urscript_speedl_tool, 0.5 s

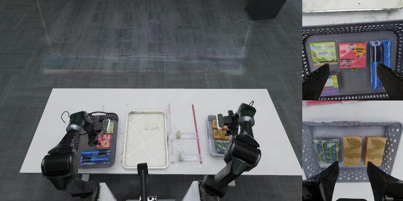R 422 915 386, -2 100 3, 9 -3 100, 56. L -298 916 352, 15 99 -1, -2 -1 -100, 89. Camera 1031, -1 84 54, 100 1 0

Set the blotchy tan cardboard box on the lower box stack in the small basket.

halt
